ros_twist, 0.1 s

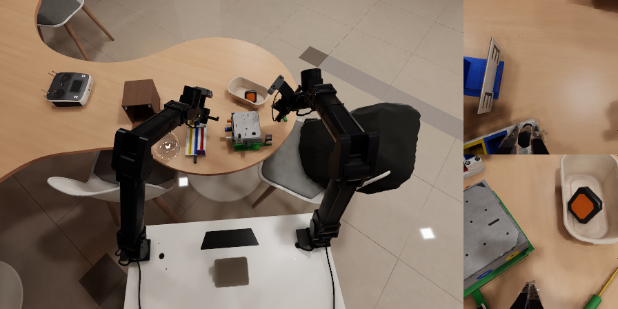R 458 -202 157, 44 55 -71, 78 -62 0, 0. L 510 73 65, 53 -24 -81, -41 -91 0, 9. Camera -139 -7 927, 47 -2 -88, -7 -100 -1

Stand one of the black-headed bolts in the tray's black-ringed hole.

right_twist: {linear: {x: 0.000, y: 0.000, z: 0.000}, angular: {x: 0.00, y: 0.00, z: 0.00}}
right_gripper: {position: 0.000}
left_twist: {linear: {x: 0.000, y: 0.000, z: 0.000}, angular: {x: 0.00, y: 0.00, z: 0.00}}
left_gripper: {position: 0.000}
